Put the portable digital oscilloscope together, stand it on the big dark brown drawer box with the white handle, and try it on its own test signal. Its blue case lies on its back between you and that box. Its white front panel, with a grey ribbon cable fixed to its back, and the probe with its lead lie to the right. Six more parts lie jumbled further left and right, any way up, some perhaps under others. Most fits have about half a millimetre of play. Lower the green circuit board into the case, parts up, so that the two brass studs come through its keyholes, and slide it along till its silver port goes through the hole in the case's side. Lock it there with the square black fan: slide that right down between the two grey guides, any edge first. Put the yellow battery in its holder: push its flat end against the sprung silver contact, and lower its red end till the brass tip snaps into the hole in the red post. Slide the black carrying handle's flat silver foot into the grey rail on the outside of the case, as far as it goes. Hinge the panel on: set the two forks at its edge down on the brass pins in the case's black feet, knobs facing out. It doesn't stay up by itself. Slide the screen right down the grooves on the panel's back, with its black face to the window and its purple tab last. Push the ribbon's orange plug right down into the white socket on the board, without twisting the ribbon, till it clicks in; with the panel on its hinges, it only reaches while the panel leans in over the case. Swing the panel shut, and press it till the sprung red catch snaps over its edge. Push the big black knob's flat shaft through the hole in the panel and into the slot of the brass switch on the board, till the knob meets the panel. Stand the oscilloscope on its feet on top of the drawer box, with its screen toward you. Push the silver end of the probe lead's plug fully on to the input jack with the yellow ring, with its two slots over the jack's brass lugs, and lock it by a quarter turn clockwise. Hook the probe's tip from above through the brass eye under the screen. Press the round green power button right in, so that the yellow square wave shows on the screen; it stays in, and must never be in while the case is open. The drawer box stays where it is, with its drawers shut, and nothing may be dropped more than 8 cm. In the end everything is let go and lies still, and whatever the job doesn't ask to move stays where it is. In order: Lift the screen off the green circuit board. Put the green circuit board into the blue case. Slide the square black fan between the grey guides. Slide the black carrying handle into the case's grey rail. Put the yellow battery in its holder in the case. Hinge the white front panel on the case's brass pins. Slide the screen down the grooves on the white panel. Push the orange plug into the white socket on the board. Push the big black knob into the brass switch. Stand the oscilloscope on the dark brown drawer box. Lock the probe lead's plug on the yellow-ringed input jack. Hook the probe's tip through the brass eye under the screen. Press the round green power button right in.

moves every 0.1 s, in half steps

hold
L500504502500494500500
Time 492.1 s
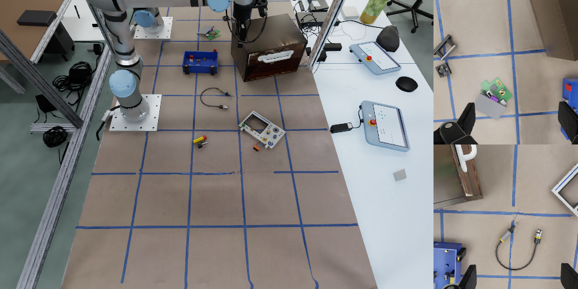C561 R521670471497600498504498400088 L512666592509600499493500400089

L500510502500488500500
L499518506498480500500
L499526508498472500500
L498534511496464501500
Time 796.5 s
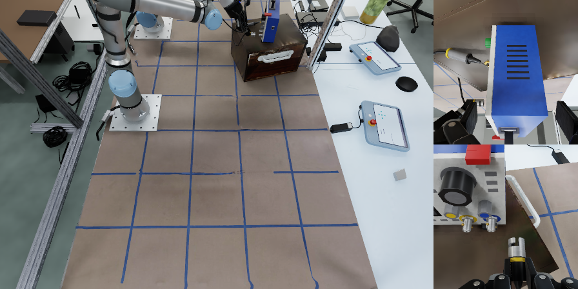C561 R538685510557582491485500401019 L571669558490571430599500486085

L498502490
L498502490
L496502490
L497502492
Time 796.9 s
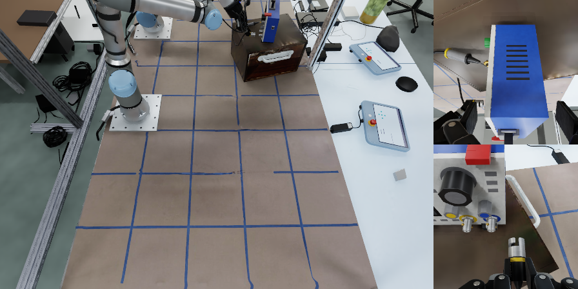C561 R538685510557582491485500401019 L571669557490571430599500486085

L497500494
L497498494
L497498496
L497498496
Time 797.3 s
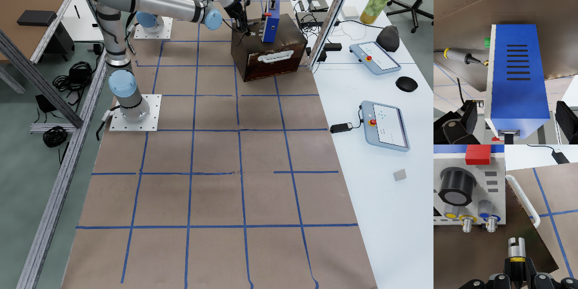C561 R538685510557582491485500401019 L571669557490571430599500486085

hold
hold
L500498500500500500460
L500500500500500500460
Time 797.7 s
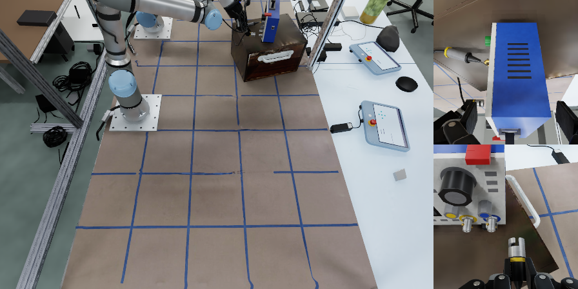C561 R538685510557582491485500401019 L570669556490571430599500485085

L500500500500500500460
hold
L500500500500500500460
L500500502500500500460
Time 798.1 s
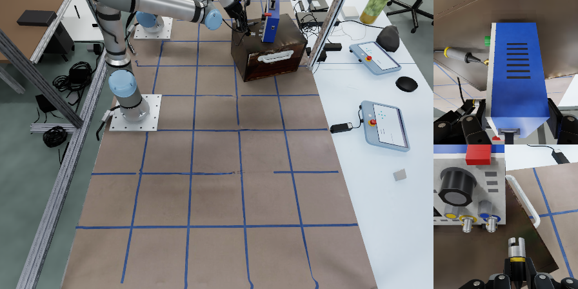C561 R538685510557582491485500401019 L570669556490571430599500485064

L500500502500500500460
L500500502500500500460
R504504510486500502490
R505508519474500504490
R507508521470500505490
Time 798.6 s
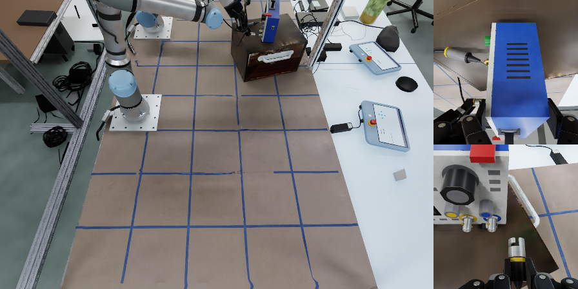C561 R538685510556582488485496401019 L570669556490571430599500485064

R509510529462498506490
R509510533459498507490
R509508529462498506490
R509510531460498506490
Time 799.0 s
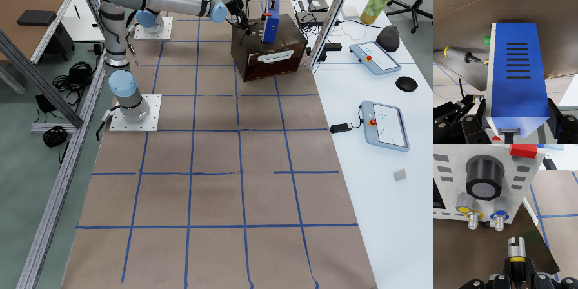C561 R539687514554580475485480403019 L570669556490571430599500485064

R509510531460500504490
R509510531462500504490
R509508531462500504490
R509508529464500504490
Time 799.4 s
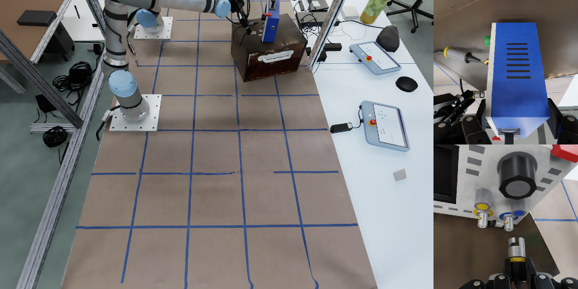C561 R540688517552577463486464408019 L570669556490571430599500485064

R508508527464500506490
R508506525468500505490
R508506523470500505490
R507506521474500504490
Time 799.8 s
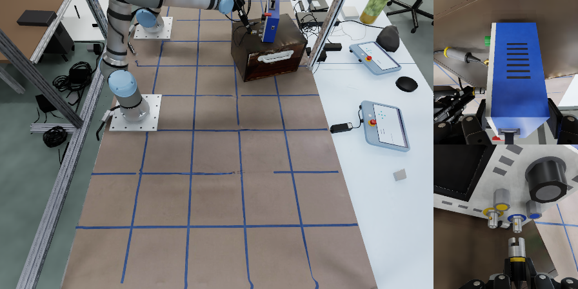C561 R541689520551572452487452413019 L570669556490571430599500485064

R507506519476498504490
R505504517478498503490
R505504517480500503490
R504504515482500503490
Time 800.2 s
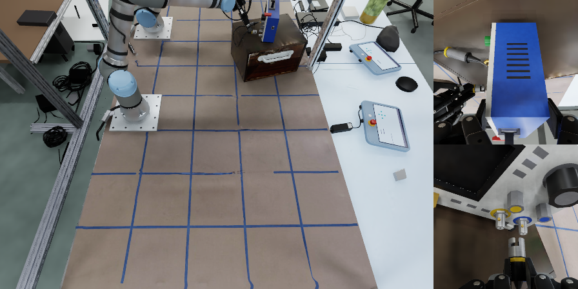C561 R542690522550568446488444418019 L570669556490571430599500485064

R504504514486500500490
R504502512486500500490
R504502510488500500490
R504502510488500502490
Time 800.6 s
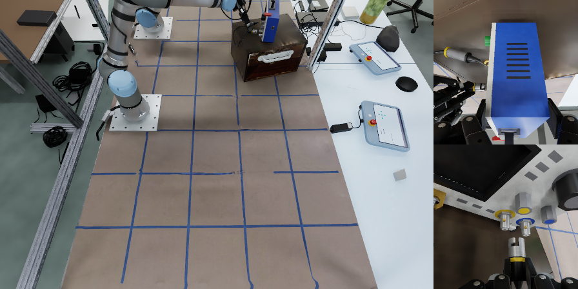C561 R542690524549565442488439422019 L570669557490571430599500485064

R504502510490500502490
R502502510490500502490
R502502510490500502490
R501502508490500502490
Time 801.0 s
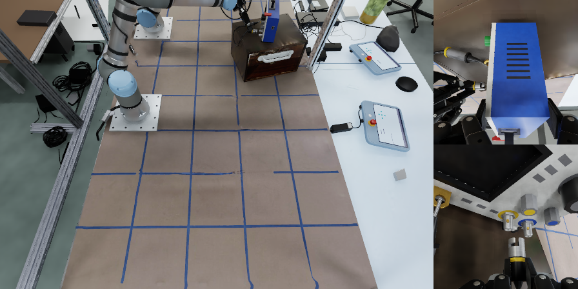C561 R543690525549563439489435424019 L570669557490571430599500485064

R501502508490500502490
R503502508490500502490
R503502508490500502490
R504502510490500502490
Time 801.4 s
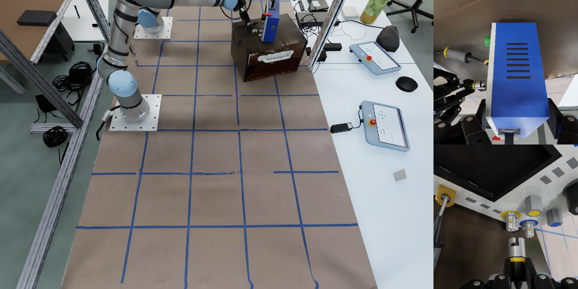C561 R543691525548561437489432427019 L570669557490571430599500485064

R504502510492500501490
R501502508492500501490
R501500506494500499490
R501500504
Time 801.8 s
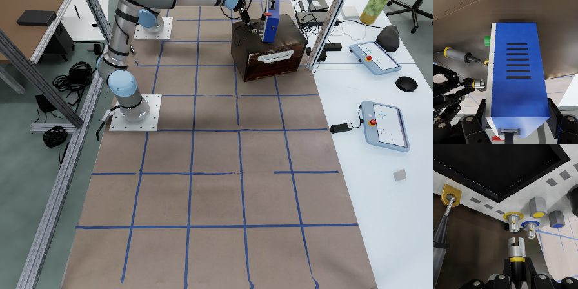C561 R543691526548559435490430429019 L570669557490571430599500485064

hold
hold
hold
hold
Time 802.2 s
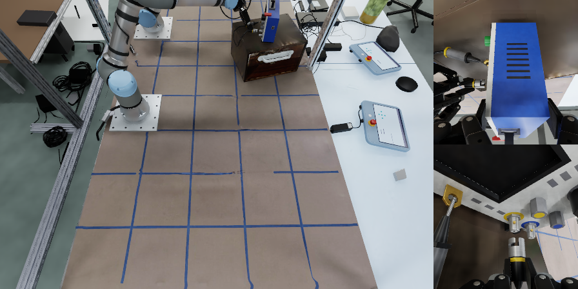C561 R543691526548558434489429430019 L570669557490571430599500485064

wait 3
R502500500
R504500499
R506500501
R508500501
R508502501
R508502499
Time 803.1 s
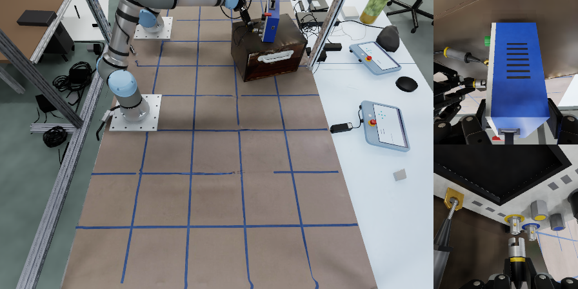C561 R544691527549558434489429430019 L570669556490571430599500485064

R508502499
R508502499
R510502498
R510500498
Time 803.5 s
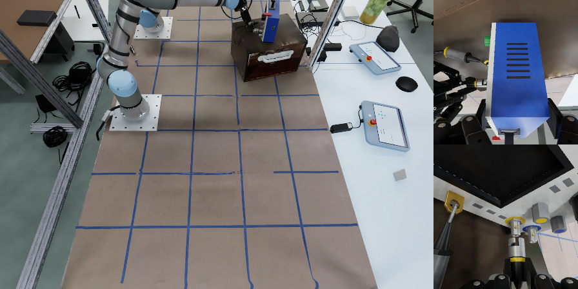C561 R545691527549558434489429430019 L570669556490571430599500485064

R510500496
R510500496
R510500496
R510502496
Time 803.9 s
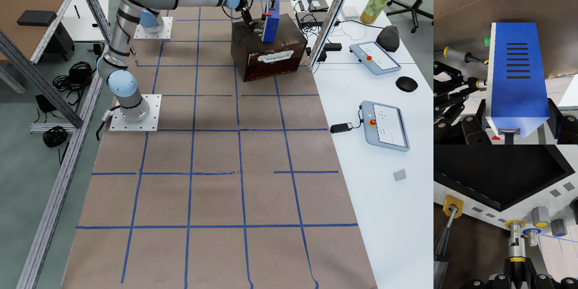C561 R546691527549558434489429430019 L570669556490571430599500485064

R508502499
R508502499
R508500499
R510500498
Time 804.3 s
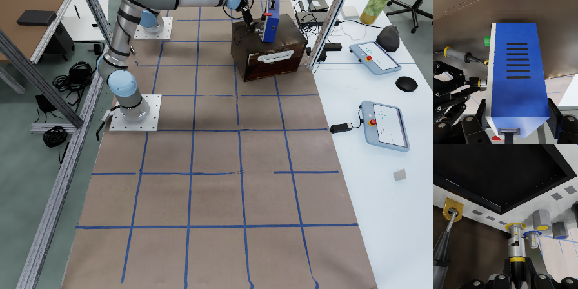C561 R547691527549558434489429430019 L570669556490571430599500485064

R510500496
R510500496
R510500496
R510500496
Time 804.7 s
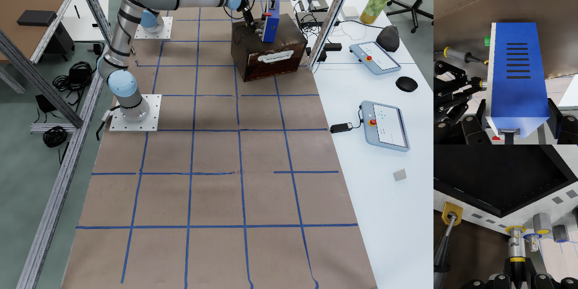C561 R548691526548558434489429430019 L570669556490571430599500485064

R510500496
R510500498
R510500498
R510500498
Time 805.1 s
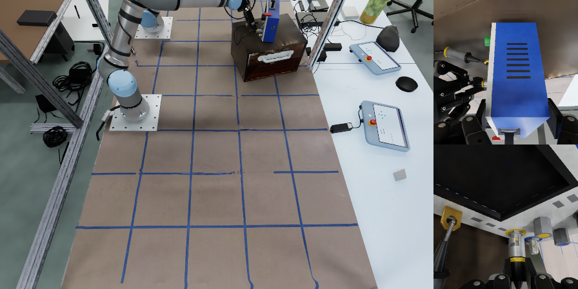C561 R549691526548558434489429430019 L570669557490571430599500485064

R508500497
R508500497
R508500497
R510500496
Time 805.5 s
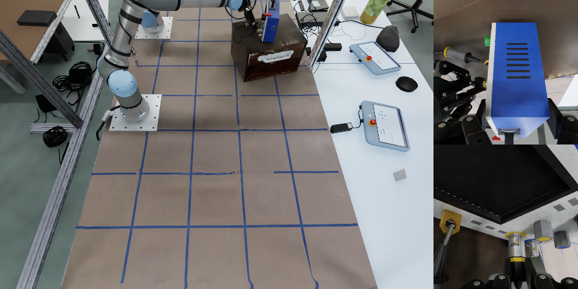C561 R550691526548558434489429430019 L570669557490571430599500485064

R508500497
R506500497
R504500497
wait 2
R502500498516502499490
